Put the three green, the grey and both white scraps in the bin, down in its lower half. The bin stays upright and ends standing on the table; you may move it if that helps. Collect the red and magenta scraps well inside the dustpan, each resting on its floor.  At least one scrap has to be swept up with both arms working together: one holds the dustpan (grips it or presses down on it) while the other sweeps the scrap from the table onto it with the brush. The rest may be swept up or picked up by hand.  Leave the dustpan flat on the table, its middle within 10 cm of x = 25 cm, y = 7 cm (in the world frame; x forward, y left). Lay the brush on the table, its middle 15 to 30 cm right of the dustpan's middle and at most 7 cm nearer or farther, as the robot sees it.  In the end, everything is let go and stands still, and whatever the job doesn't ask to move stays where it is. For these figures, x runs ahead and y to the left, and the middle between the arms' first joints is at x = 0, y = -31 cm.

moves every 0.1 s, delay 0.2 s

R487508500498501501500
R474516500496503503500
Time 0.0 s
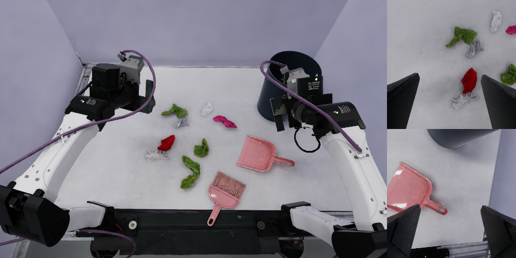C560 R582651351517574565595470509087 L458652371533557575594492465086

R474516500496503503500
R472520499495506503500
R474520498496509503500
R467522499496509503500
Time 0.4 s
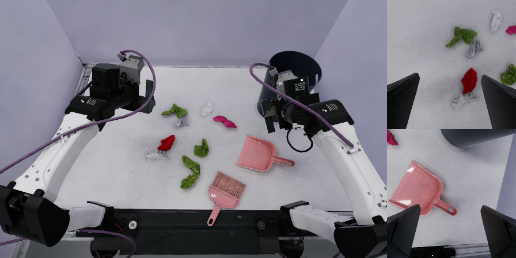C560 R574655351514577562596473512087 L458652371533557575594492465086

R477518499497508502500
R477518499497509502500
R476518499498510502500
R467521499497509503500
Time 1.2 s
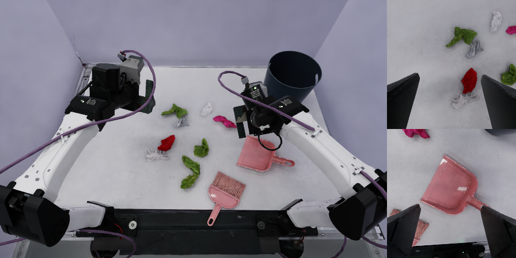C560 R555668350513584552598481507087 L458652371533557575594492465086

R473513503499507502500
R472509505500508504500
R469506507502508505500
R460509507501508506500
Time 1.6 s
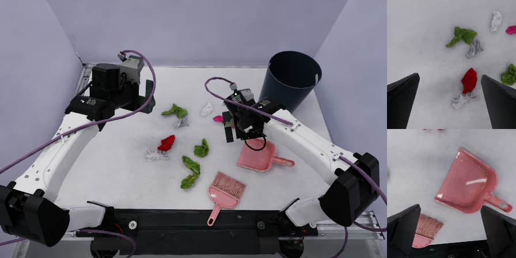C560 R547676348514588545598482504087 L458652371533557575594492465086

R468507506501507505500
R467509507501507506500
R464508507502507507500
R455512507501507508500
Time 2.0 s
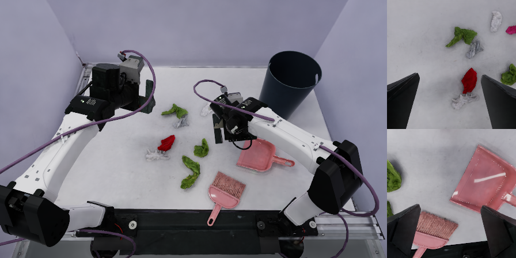C560 R538682348515590542599484500087 L458652371533557575594492465086

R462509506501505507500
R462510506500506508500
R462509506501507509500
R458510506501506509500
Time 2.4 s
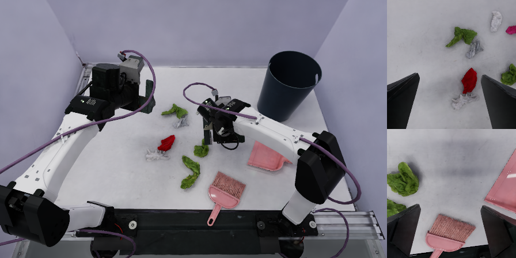C560 R529687348513591539599487497087 L458652371533557575594492465086

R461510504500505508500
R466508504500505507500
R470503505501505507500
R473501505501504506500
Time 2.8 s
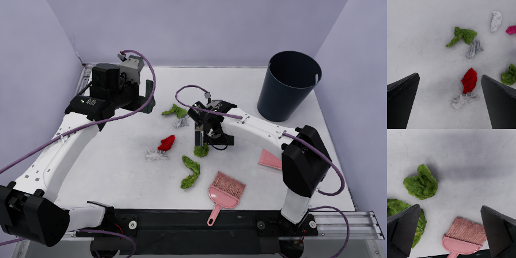C560 R520693349511593536599491493087 L458652371533557575594492465086

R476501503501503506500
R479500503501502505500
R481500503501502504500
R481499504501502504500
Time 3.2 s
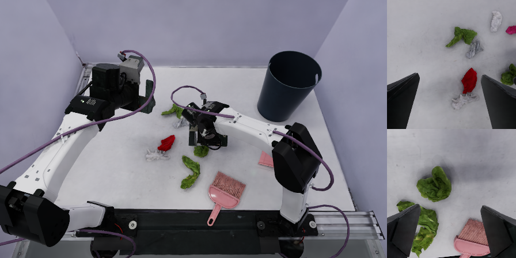C560 R515695349509593535599494490087 L458652371533557575594492465086

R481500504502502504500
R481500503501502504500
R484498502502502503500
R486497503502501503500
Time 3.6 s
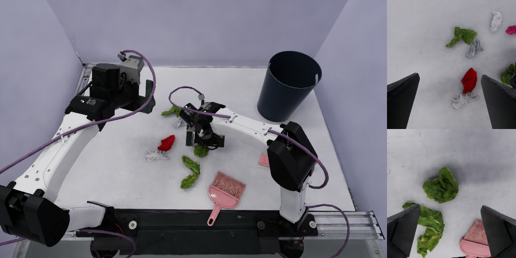C560 R513696349508594534599496489087 L458652371533557575594492465086

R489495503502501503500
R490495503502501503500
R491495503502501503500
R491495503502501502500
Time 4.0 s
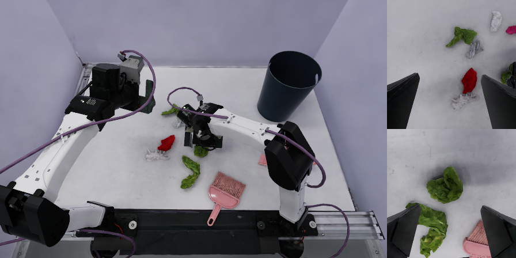C560 R512697349508594534599496488087 L458652371533557575594492465086

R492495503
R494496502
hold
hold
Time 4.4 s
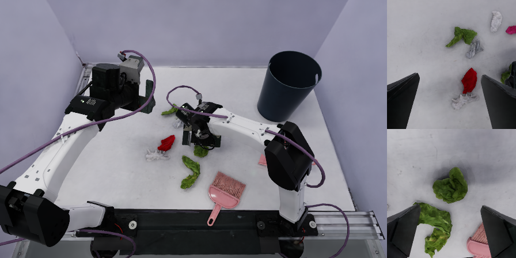C560 R509695350505593536599499488087 L458652371533557575594492465086

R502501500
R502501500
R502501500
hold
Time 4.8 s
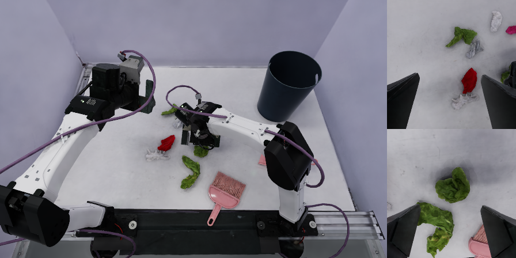C560 R509696350505593536599499487087 L458652371533557575594492465086

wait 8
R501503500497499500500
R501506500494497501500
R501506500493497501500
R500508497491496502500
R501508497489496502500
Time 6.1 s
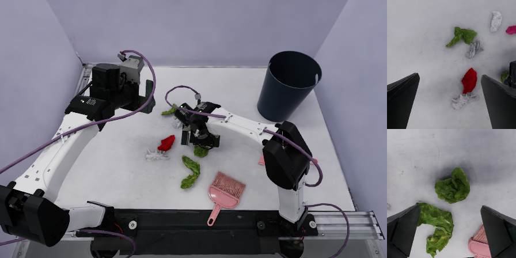C560 R509697350506594534599498488087 L458652371533557575594492465086

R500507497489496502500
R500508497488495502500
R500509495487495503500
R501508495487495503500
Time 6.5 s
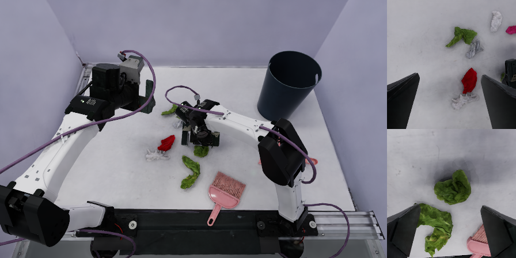C560 R509699350505596527600497490087 L458652371533557575594492465086

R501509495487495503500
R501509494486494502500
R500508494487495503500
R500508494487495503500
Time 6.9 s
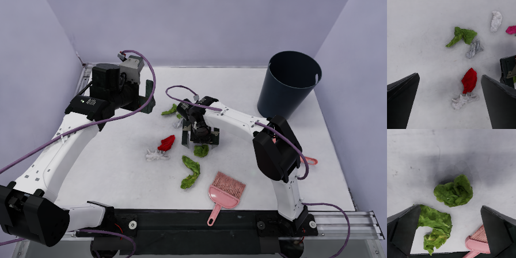C560 R509702351504598518600498494087 L458652371533557575594492465086

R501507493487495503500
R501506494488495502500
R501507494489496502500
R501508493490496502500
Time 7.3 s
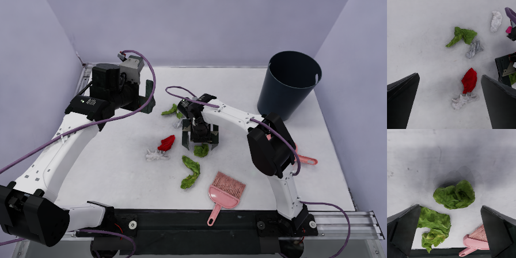C560 R508705350503600509600498497087 L458652371533557575594492465086

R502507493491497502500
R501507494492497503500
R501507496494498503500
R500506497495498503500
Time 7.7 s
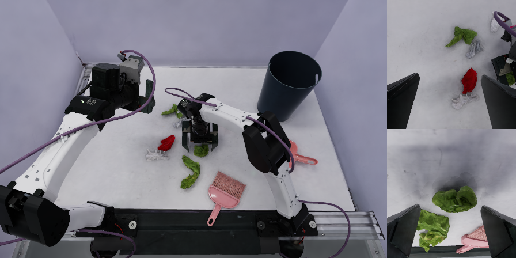C560 R509707350503600503600497500087 L458652371533557575594492465086

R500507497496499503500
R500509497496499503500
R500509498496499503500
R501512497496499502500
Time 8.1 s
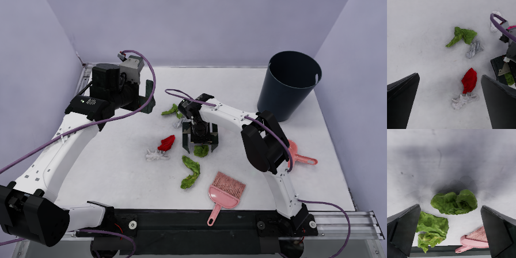C560 R509708349503600502600497500087 L458652371533557575594492465086

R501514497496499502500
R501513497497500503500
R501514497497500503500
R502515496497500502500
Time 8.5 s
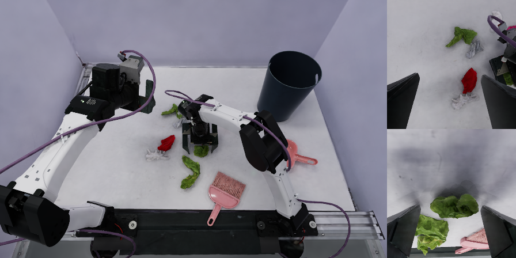C560 R508710349503600501600497501087 L458652371533557575594492465086

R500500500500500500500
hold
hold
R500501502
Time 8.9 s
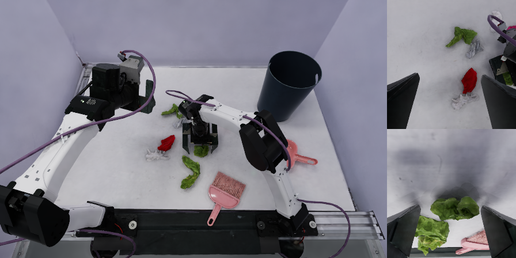C560 R509710349502600500600498500087 L458652371533557575594492465086

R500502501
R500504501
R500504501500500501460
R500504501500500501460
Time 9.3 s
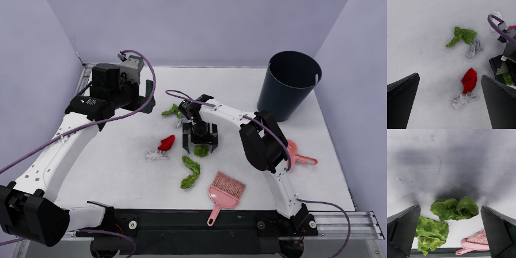C560 R509710350503600501600497500087 L458652371533557575594492465086

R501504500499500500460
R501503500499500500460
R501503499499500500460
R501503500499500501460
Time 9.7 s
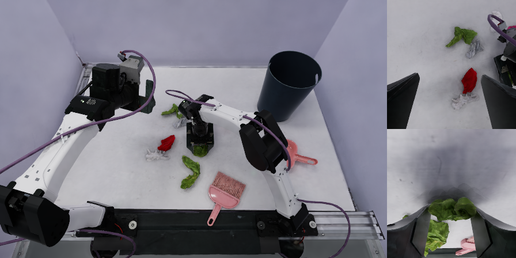C560 R509710350503600501600497500055 L458652371533557575594492465086

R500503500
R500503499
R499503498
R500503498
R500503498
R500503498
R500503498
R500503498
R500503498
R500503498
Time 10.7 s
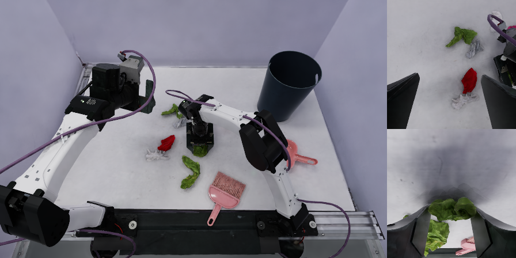C560 R508710350502600501600498500055 L458652371533557575594492465086

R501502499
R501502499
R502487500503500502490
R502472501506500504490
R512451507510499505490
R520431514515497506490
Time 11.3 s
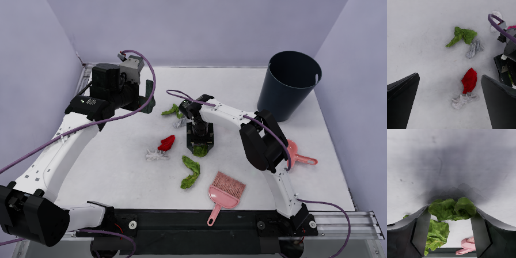C560 R508711350501600501600499500055 L458652371533557575594492465086

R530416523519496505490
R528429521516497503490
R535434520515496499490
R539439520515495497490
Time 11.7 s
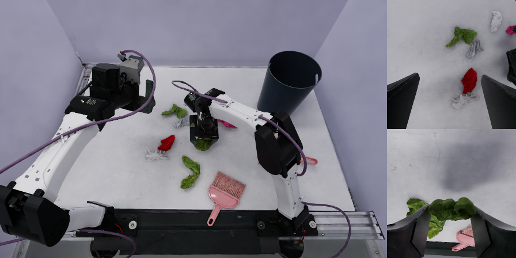C560 R513694355493599514600507502055 L458652371533557575594492465086

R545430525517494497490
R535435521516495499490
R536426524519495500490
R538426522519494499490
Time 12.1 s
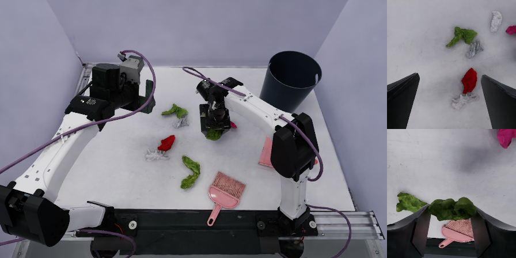C560 R524684361495597522600504506055 L458652371533557575594492465086

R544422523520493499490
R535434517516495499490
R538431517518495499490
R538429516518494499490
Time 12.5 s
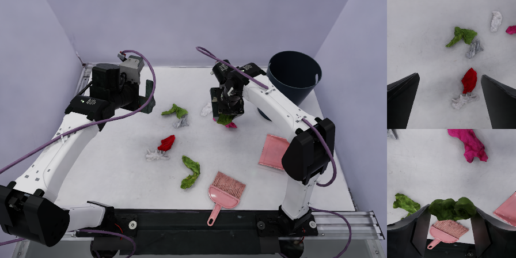C560 R533669369492593535599504510055 L458652371533557575594492465086

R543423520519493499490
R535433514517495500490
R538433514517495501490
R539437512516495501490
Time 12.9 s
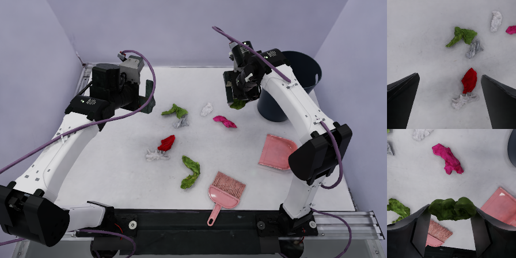C560 R544655378492588547599502514055 L458652371533557575594492465086

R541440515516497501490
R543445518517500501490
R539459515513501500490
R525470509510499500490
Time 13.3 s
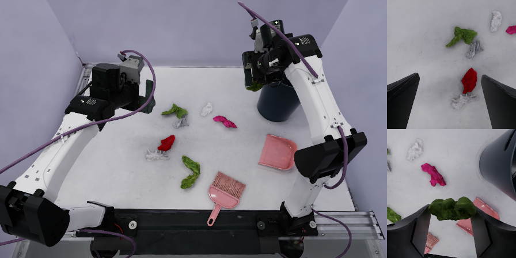C560 R557641384492581559599500513055 L458652371533557575594492465086

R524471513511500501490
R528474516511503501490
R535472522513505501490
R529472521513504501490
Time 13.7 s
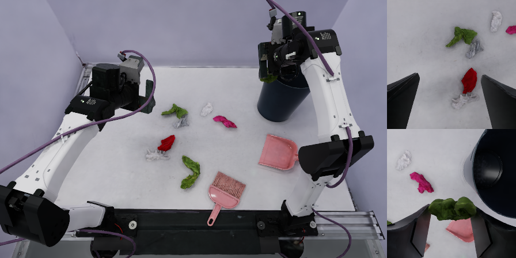C560 R566638387494578562599499511055 L458652371533557575594492465086

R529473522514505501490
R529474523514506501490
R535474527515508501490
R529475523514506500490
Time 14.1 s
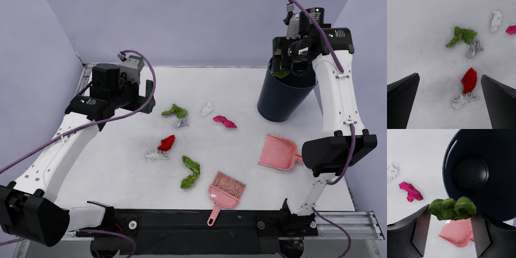C560 R577637392498575566600499503055 L458652371533557575594492465086

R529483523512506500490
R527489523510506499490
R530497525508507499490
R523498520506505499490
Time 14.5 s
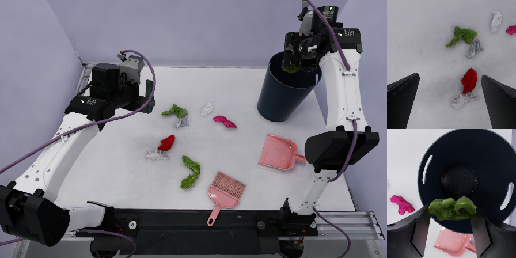C560 R587638398504572569600499495055 L458652371533557575594492465086

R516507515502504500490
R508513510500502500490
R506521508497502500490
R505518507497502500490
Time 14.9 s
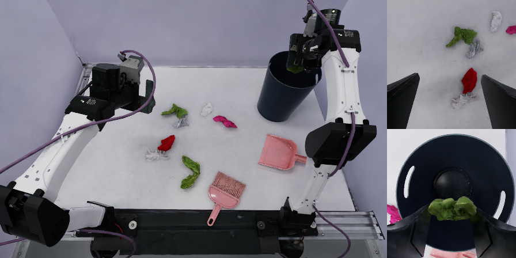C560 R593644402507574567600499491055 L458652371533557575594492465086

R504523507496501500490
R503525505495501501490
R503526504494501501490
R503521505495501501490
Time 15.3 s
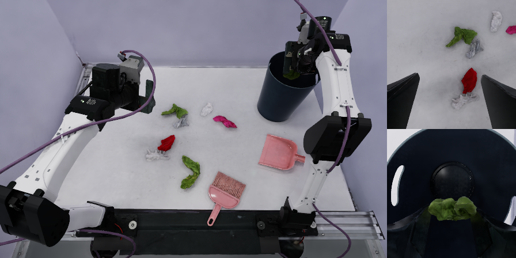C560 R593656403506580559600500490055 L458652371533557575594492465086

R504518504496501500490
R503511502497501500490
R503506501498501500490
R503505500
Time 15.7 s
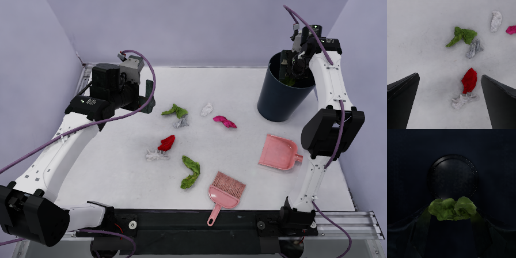C560 R593666404505585552600500490055 L458652371533557575594492465086

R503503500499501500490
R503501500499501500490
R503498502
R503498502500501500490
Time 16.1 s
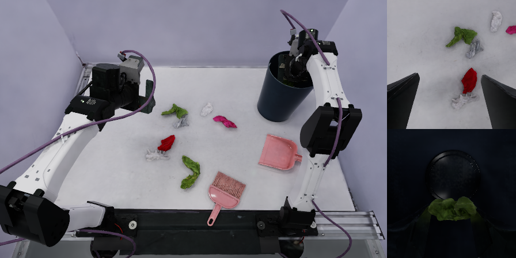C560 R593671404505587548600500490055 L458652371533557575594492465086

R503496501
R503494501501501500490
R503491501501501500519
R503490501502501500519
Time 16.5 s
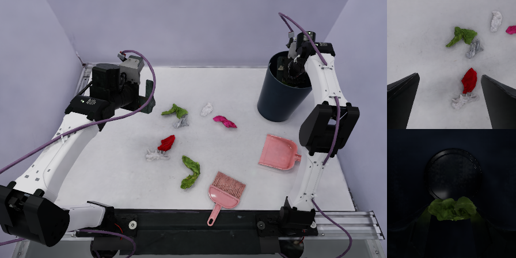C560 R593674404505589546600500490055 L458652371533557575594492465086

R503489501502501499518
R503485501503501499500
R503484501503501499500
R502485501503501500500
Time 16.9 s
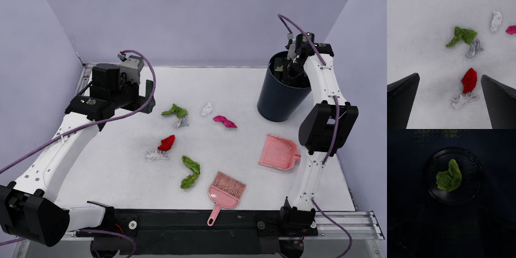C560 R593676404505589545600500490073 L458652371533557575594492465086

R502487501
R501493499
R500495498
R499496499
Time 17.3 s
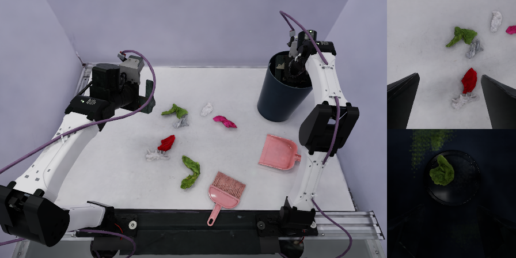C560 R594673405505588547599500490073 L458652371533557575594492465086

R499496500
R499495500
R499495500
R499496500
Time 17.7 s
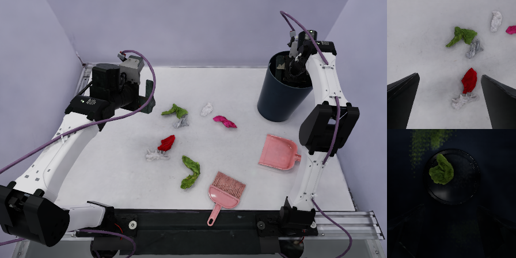C560 R594673405505588546599500490073 L458652371533557575594492465086

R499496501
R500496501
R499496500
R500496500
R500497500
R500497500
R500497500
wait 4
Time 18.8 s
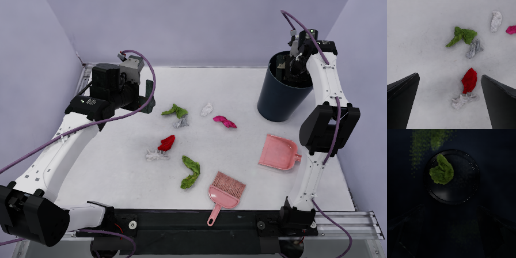C560 R594672405505588547599500490073 L458652371533557575594492465086

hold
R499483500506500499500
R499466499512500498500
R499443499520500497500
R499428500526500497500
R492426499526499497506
